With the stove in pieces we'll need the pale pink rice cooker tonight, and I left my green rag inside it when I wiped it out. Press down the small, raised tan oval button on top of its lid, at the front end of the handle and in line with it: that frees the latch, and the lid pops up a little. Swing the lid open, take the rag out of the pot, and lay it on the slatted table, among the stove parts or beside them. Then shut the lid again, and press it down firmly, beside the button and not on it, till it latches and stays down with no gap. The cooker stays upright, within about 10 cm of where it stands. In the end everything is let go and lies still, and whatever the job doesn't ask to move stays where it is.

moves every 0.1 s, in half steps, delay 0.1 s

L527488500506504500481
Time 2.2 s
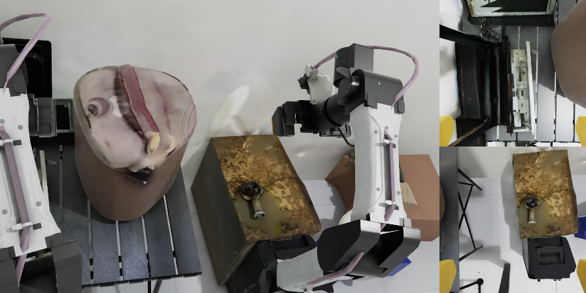C548 R583653401492589545598499520094 L447654371493590543597497524094

L556476501510510501481
L576464499516512501490
L579456496519508500481
L575456497519504500481
L573458501519504500490
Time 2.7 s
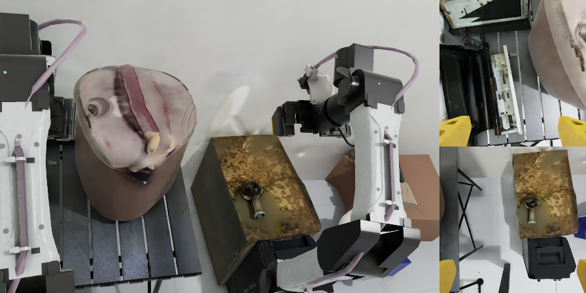C548 R583653401492589545598499520094 L463649371499586550599496510058

L544468501515498499500
L542462501517496499481
L552456502521498500481
L568446503523502499490
L540452500521496499500
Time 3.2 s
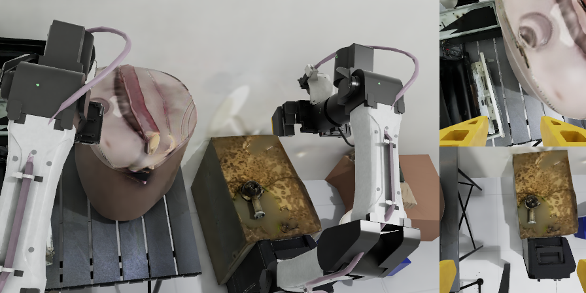C548 R583653401492589545598499520094 L478644372503583556600496500039

L539454502521496499482
L552458502521498499482
L570456504521502499491
L570466504520500498487
L569478508517498499487
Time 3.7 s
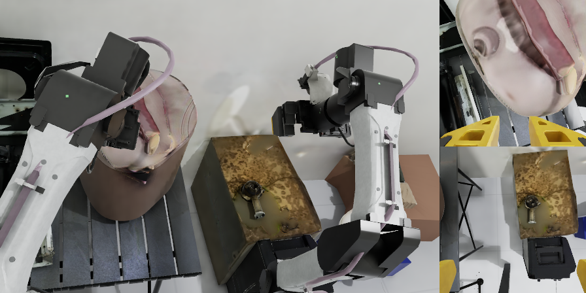C548 R583653401492589545598499520094 L492641371508578562600498491015

L562492510513496500494
L539496510508492501500
L528506511506490500492
L526512511504492501492
L527516509502494501500
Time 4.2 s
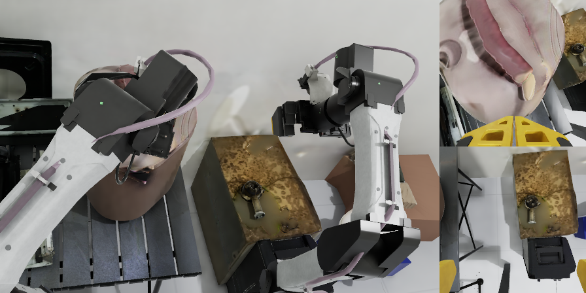C548 R583653401492589545598499520094 L503641371509575565599499487000

L522516509500494500500
L518512508502494501500
L515510507
L513510506
L513508506502494501500
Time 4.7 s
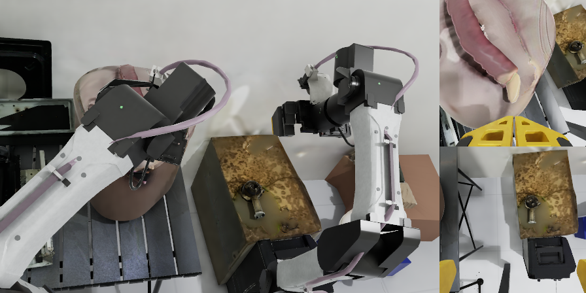C548 R583653401492589545598499520094 L508644372509576564599500486000

L513508506
L512508508502496501500
L508504507
L504502508
L500500506
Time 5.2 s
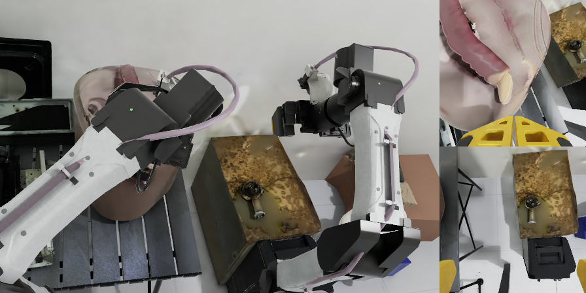C548 R583653401492589545598499520094 L510646372509576564599501485000

L500500506
L500500506
L500500506
L499500504
hold
hold
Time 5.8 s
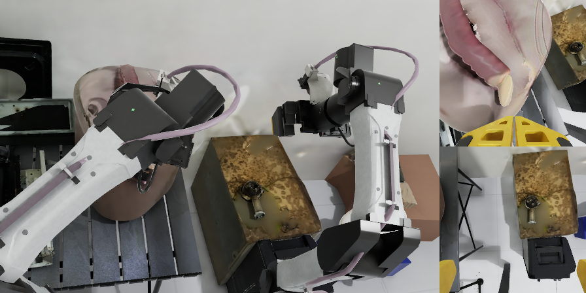C548 R583653401492589545598499520094 L510645372508576565599501487000

hold
hold
hold
L498518520
L492532537
L487542540
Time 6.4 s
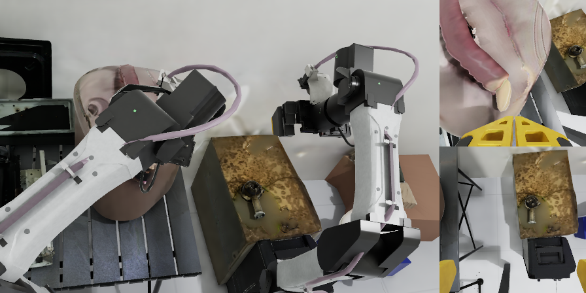C548 R583653401492589545598499520094 L510647376507574567599500489000

L488538532495506503500
L494534517495508503500
L498532508496508501500
L497528501496508501500
L497516497498506499500
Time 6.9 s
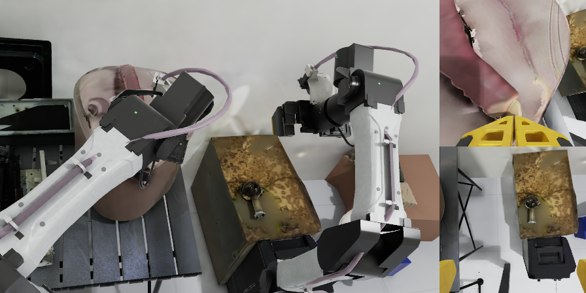C548 R583653401492589545598499520094 L509656381506576565599501489000

L496508494
L494512492
L494518492
L494524492496504501500
L494526492493504502500
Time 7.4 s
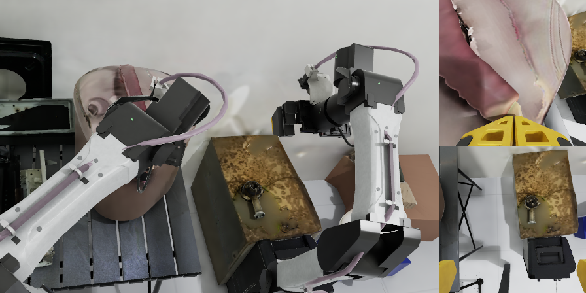C548 R583653401492589545598499520094 L509656381508573568599499489000

L494526492491504503500
L494524492490504505500
L496524492490504505500
L496524492490504505500
L494524492490504505500
L496524492490504505500
L497520495492504504500
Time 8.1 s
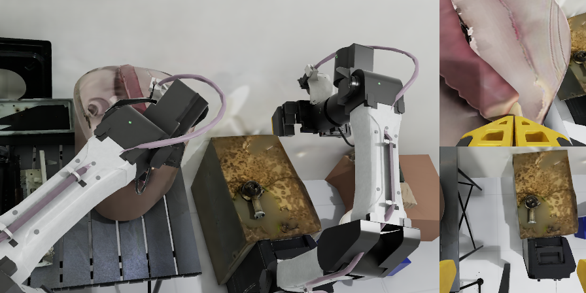C548 R583653401492589545598499520094 L509657381508573568599499488000

L499514496493502502500
L497512497
L497512497
L497512497
L497512497
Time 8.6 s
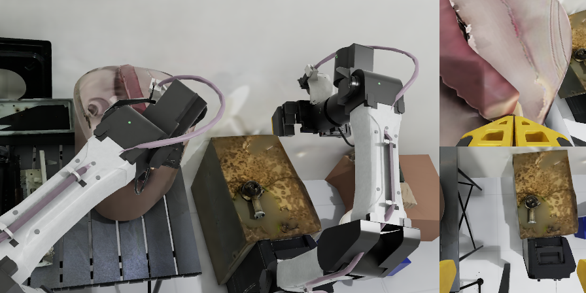C548 R583653401492589545598499520094 L509657381509573568599499488000

L497512497
L497512497
L497512497
L497512497
L497512497
L497512497
L499478491502500501500
L499444485508500501500
L488434465519500500500
L480424451532500493500
L465440438538498491500
L452464434538496491500
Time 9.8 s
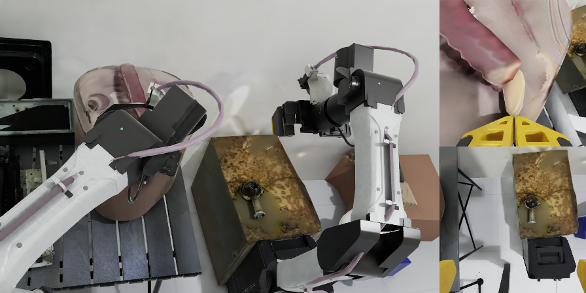C548 R583653401492589545598499520094 L505653372509571570599502485000

L456474448534494492500
L464494467537492491500
L473506485540492488500
L474514489537490491500
L480506498532492491500
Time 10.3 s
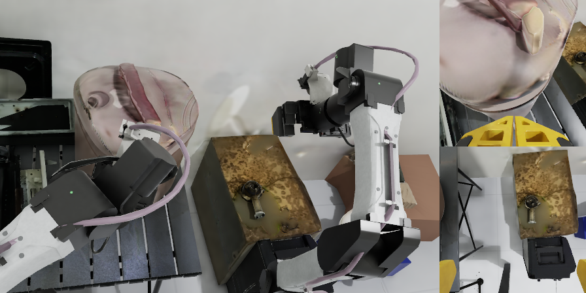C548 R583653401492589545598499520094 L499660363512557582599502484000

L486494504530492491500
L492492506525494493500
L494486504523496495500
L494480504521496494500
L494478504521496494500
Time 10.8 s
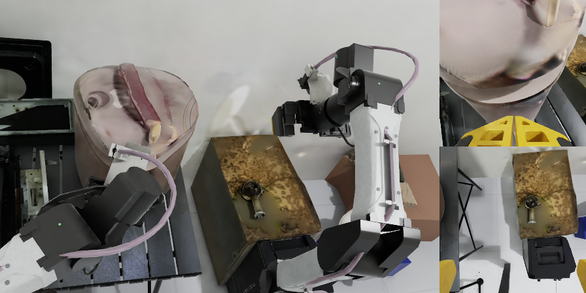C548 R583653401492589545598499520094 L498667364511548587599502486000

L496476505520496492500
L496476505520496492500
L495474503520496492500
L496468501517498493500
L500500500500500500500
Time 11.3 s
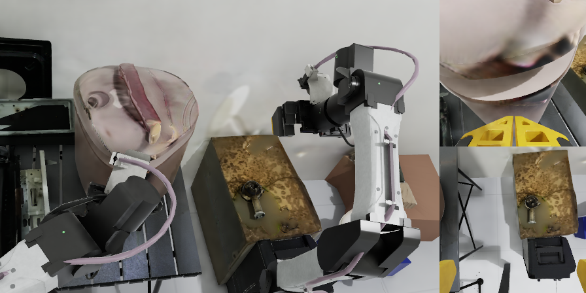C548 R583653401492589545598499520094 L498673364509548587599506486000

L500500500500500500500
hold
L502486501
L503474503506500494500
L503472503509500492500
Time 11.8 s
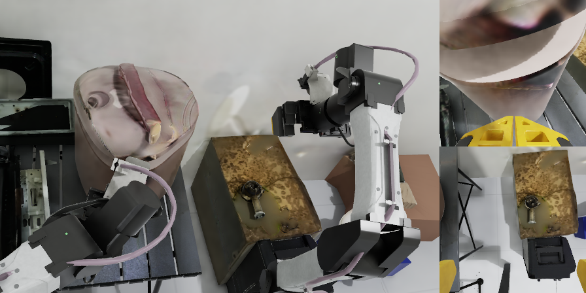C548 R583653401492589545598499520094 L498676364508551586599509485000

L503470505509498492500
L503470505509498492500
L503470505509498492500
L503472505509498492500
L501474503506498494500
L499478502506498496500
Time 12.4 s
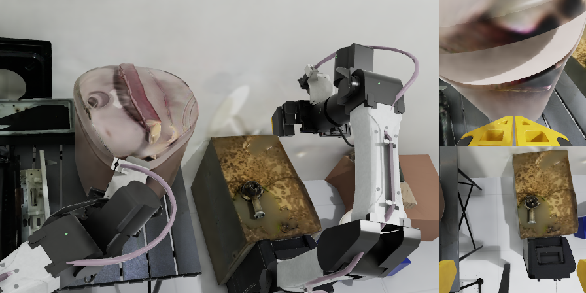C548 R583653401492589545598499520094 L498675364509550586599507485000

L499480502
L499488502
L500492500
L500496500
hold
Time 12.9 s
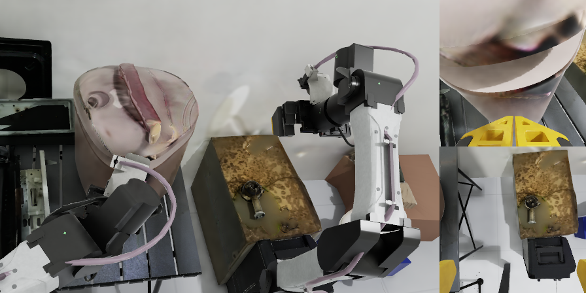C548 R583653401492589545598499520094 L498673364509548587599507487000

hold
L501484503502500494500
L501470504502500492500
L503460505503500490500
L503462505504500489500
L503470505501500490500
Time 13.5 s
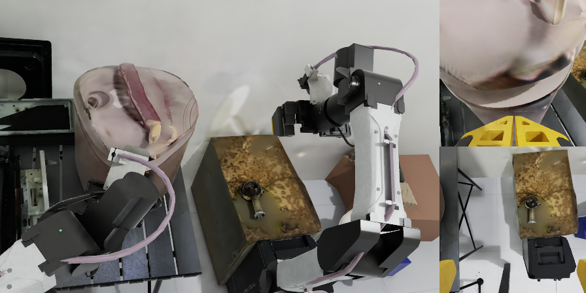C548 R583653401492589545598499520094 L498665365510543590599502488000

L503474505499502491500
L505486504496502494500
L506504500494502498500
L508518501491504501500
L506520500493504502500
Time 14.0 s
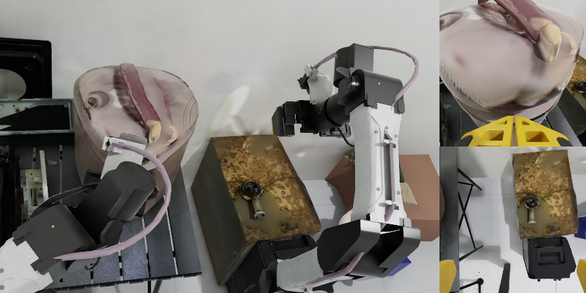C548 R583653401492589545598499520094 L498659366512540591599497489000

L508520501492504504500
L506520502492502504500
L506520502492502504500
L504514501
L500508500
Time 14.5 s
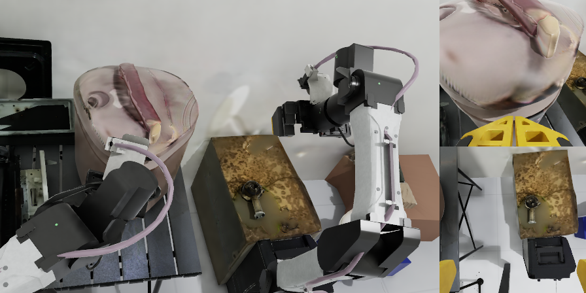C548 R583653401492589545598499520094 L499661366512542590599498487000

L500506500
L500504500
L500504500
L498504499
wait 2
L499508502
L499514502497500503500
L499518502
L501522504496500505500
L501526504494502506500
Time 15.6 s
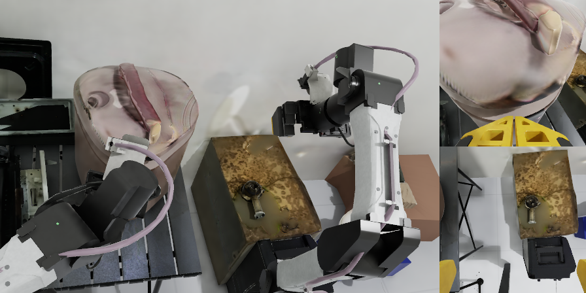C548 R583653401492589545598499520094 L498663366512544589599498488000

L501524504494502506500
L501518503496502505500
L502514501
L502510501
L502510501
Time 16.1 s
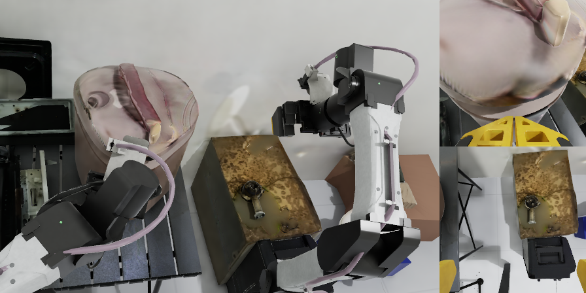C548 R583653401492589545598499520094 L498665367511546588599499488000

L502508501
L500508500
hold
hold
hold
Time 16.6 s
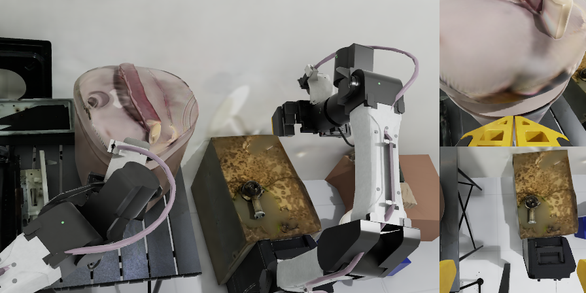C548 R583653401492589545598499520094 L498666367511547588599501487000

hold
L503500518
L505502537
L502492539
L503480528497504503500
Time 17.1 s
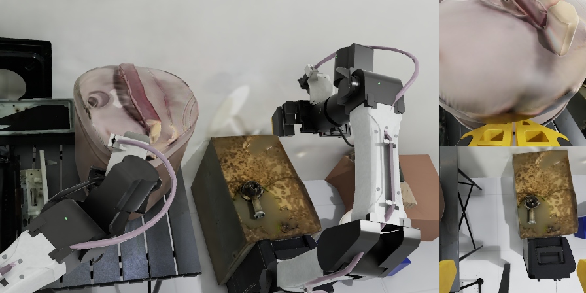C548 R583653401492589545598499520094 L498666371509547588599500489000

L503438522
L503398524506504496500
L500374532508504494500
L497370535508504494500
L495378542508504496500
